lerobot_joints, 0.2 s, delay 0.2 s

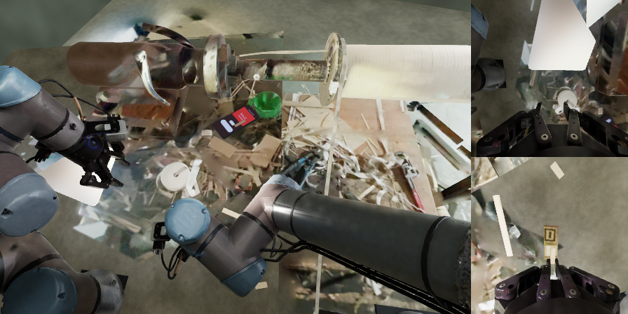R joints 148 -69 116 -146 -88 -7, 180 150 32, 7 16 -98, -91 42 0, 12. L joints 60 -122 134 -107 -98 61, 292 340 189, 0 -17 -98, 100 -2 0, 51. Camera 56 -22 759, 47 12 -87, 12 -99 -7
{"right_j1.pos": 147.9, "right_j2.pos": -69.5, "right_j3.pos": 116.1, "right_j4.pos": -146.1, "right_j5.pos": -88.5, "right_j6.pos": -6.6, "right_grip.pos": 14, "left_j1.pos": 60.0, "left_j2.pos": -121.6, "left_j3.pos": 133.9, "left_j4.pos": -107.2, "left_j5.pos": -98.3, "left_j6.pos": 61.5, "left_grip.pos": 59}

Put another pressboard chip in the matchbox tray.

{"right_j1.pos": 147.8, "right_j2.pos": -70.0, "right_j3.pos": 118.1, "right_j4.pos": -147.6, "right_j5.pos": -88.5, "right_j6.pos": -6.8, "right_grip.pos": 13, "left_j1.pos": 60.0, "left_j2.pos": -121.6, "left_j3.pos": 133.9, "left_j4.pos": -107.2, "left_j5.pos": -98.3, "left_j6.pos": 61.5, "left_grip.pos": 58}
